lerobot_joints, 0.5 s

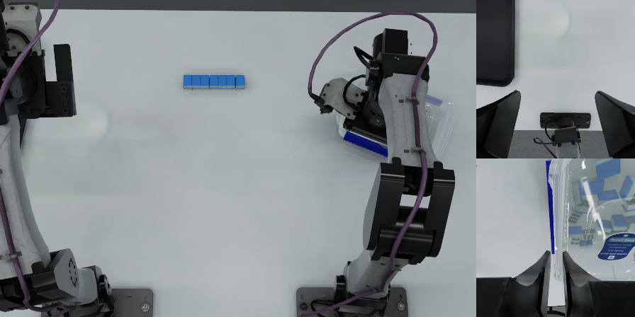R joints -7 99 75 -67 1 -73, 290 -301 87, -1 -1 -100, 91 -40 -1, 14. L joints 11 85 111 -88 5 9, 273 275 307, 48 0 -88, 2 -100 1, 87. Camera -121 -24 1200, 32 0 -95, -1 -100 0
{"right_j1.pos": -6.7, "right_j2.pos": 99.2, "right_j3.pos": 75.3, "right_j4.pos": -66.9, "right_j5.pos": 0.7, "right_j6.pos": -72.8, "right_grip.pos": 16, "left_j1.pos": 11.3, "left_j2.pos": 85.0, "left_j3.pos": 111.3, "left_j4.pos": -87.8, "left_j5.pos": 5.5, "left_j6.pos": 8.9, "left_grip.pos": 100}

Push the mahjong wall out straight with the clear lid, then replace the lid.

{"right_j1.pos": -6.7, "right_j2.pos": 89.5, "right_j3.pos": 74.9, "right_j4.pos": -66.9, "right_j5.pos": 0.5, "right_j6.pos": -72.9, "right_grip.pos": 62, "left_j1.pos": 11.3, "left_j2.pos": 85.0, "left_j3.pos": 111.3, "left_j4.pos": -87.8, "left_j5.pos": 5.5, "left_j6.pos": 8.9, "left_grip.pos": 100}
